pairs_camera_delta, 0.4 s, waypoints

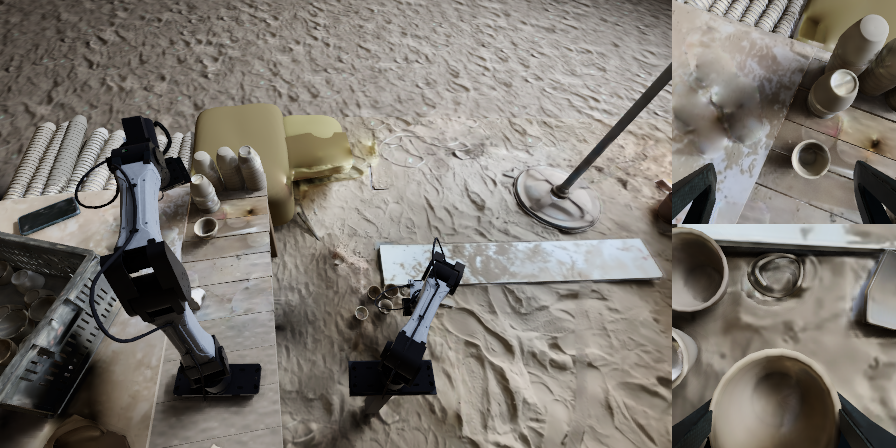R 307 327 1406, 3 21 98, 100 -6 -2, 58. L -438 -101 895, -31 8 95, 86 -41 31, 85. Camera 1427, 2 -57 -82

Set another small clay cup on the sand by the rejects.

R: position x=-22 y=+45 z=+35 rotation rx=-1.8 ry=-4.6 rz=+1.0 grip=-3 | L: position x=+0 y=+0 z=+0 rotation rx=+0.1 ry=+0.1 rz=+0.1 grip=+1
